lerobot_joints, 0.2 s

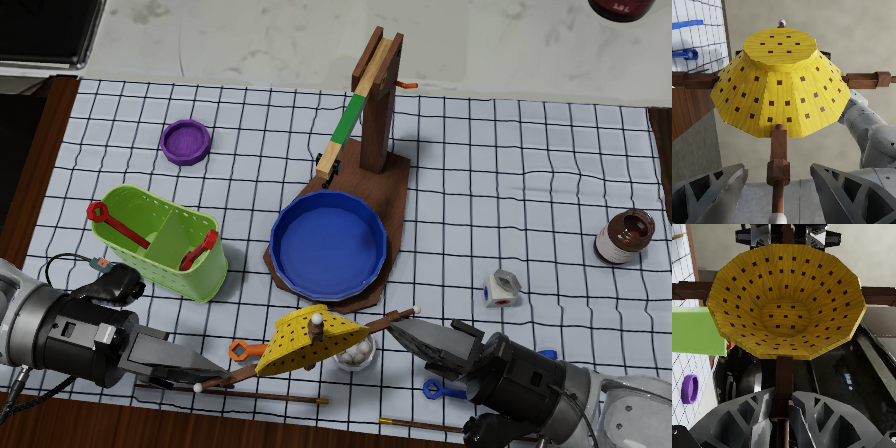R joints -82 -6 28 -126 -53 -12 -44, 260 -63 214, 34 94 8, -3 -7 100, 13. L joints 157 -2 -121 -118 -107 51 -52, 189 107 225, -17 -98 -8, -3 -8 100, 37. Camera 88 -12 806, 42 3 -91, 8 -100 0
{"right_j1.pos": -82.2, "right_j2.pos": -6.1, "right_j3.pos": 28.5, "right_j4.pos": -126.2, "right_j5.pos": -52.6, "right_j6.pos": -12.2, "right_j7.pos": -43.8, "right_grip.pos": 16, "left_j1.pos": 157.3, "left_j2.pos": -2.1, "left_j3.pos": -120.9, "left_j4.pos": -118.5, "left_j5.pos": -107.2, "left_j6.pos": 50.5, "left_j7.pos": -52.4, "left_grip.pos": 47}

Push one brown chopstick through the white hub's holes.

{"right_j1.pos": -82.2, "right_j2.pos": -6.1, "right_j3.pos": 28.5, "right_j4.pos": -126.2, "right_j5.pos": -52.6, "right_j6.pos": -12.2, "right_j7.pos": -43.8, "right_grip.pos": 0, "left_j1.pos": 157.1, "left_j2.pos": -2.0, "left_j3.pos": -121.1, "left_j4.pos": -118.3, "left_j5.pos": -107.2, "left_j6.pos": 50.9, "left_j7.pos": -52.5, "left_grip.pos": 48}
